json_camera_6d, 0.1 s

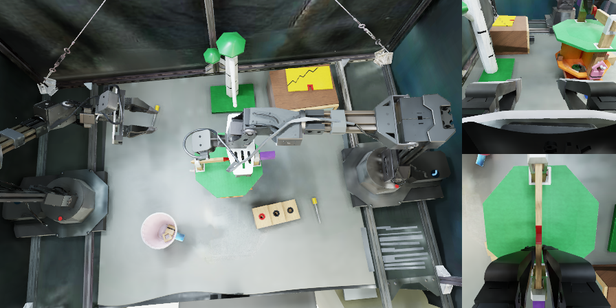R 16 11 841, -12 33 94, -8 -94 32, 7. L -220 -97 917, 95 7 30, 3 95 -31, 45. Camera 1019, -1 -28 -96
{"right": {"position": [0.016, 0.011, 0.841], "rotation": [-0.989, 0.034, -0.141, -0.078, -0.944, 0.321], "gripper": 0.007}, "left": {"position": [-0.220, -0.097, 0.917], "rotation": [0.304, -0.300, -0.904, 0.028, 0.952, -0.306], "gripper": 0.045}}

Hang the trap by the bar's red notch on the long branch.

{"right": {"position": [0.024, -0.025, 0.815], "rotation": [-0.986, 0.011, -0.167, -0.064, -0.947, 0.316], "gripper": 0.000}, "left": {"position": [-0.220, -0.099, 0.914], "rotation": [0.297, -0.285, -0.912, 0.027, 0.957, -0.290], "gripper": 0.046}}
